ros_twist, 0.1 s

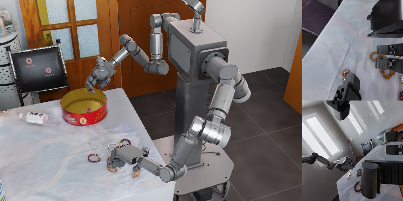R 491 -168 270, 26 94 23, -42 -11 90, 95, tips -59 -42 149, -89 -149 147, -65 -170 144, -5 -90 64. L 491 327 57, 2 2 -100, 77 -64 0, 52, tips -58 80 131, -65 137 125, -44 166 129, -11 105 32. Base. Camera 803 1502 1271, -29 -77 -56, -94 35 0

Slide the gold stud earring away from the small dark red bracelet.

right_twist: {linear: {x: 0.000, y: 0.000, z: 0.000}, angular: {x: 0.00, y: 0.00, z: 0.00}}
right_gripper: {position: 0.099}
right_thumb: {thumb_x: 0.000, thumb_y: 0.000, thumb_z: 0.000}
right_index: {index_x: 0.000, index_y: 0.000, index_z: 0.000}
right_middle: {middle_x: 0.000, middle_y: 0.000, middle_z: 0.000}
right_ring: {ring_x: 0.000, ring_y: 0.000, ring_z: 0.000}
left_twist: {linear: {x: 0.000, y: 0.000, z: 0.000}, angular: {x: 0.00, y: 0.00, z: 0.00}}
left_gripper: {position: 0.056}
left_thumb: {thumb_x: 0.000, thumb_y: 0.000, thumb_z: 0.000}
left_index: {index_x: 0.000, index_y: 0.000, index_z: 0.000}
left_middle: {middle_x: 0.000, middle_y: 0.000, middle_z: 0.000}
left_ring: {ring_x: 0.000, ring_y: 0.000, ring_z: 0.000}
cmd_vel: {linear: {x: 0.045, y: -0.021}, angular: {z: 0.02}}
